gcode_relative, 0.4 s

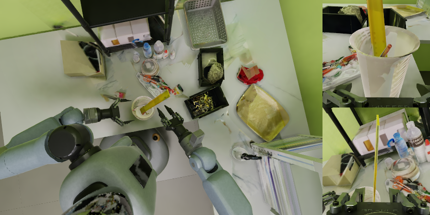R 296 123 217, 2 89 -45, 85 -25 -46, 39. L 174 215 97, 77 -43 -48, -49 -87 1, 103. Camera 258 89 1052, 5 5 -100, 78 -62 1

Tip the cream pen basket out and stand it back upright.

T1 G91 G1 X-2.9 Y41.3 Z-19.1 A0.1 B0.2 C0.2 S35.4
T2 G91 G1 X35.9 Y-19.5 Z-19.4 A-0.1 B-0.3 C-0.1 S103.2
